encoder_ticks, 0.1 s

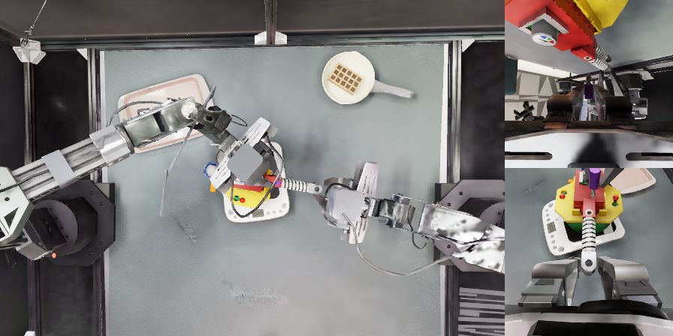R joints -12 -12 52 3 3 -6, 84 -100 120, 14 71 -69, 99 -17 3, 19. L joints 33 18 14 -69 57 108, 108 -9 174, -55 -66 -51, 77 -64 -1, 11. Camera 149 -1 773, -3 6 -100, 0 -100 -6
1912,1915,2643,2080,2085,1984,19,2422,2251,2206,1269,2702,3274,11

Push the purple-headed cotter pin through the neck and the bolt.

1912,1915,2643,2080,2085,1984,0,2417,2259,2210,1251,2701,3291,0
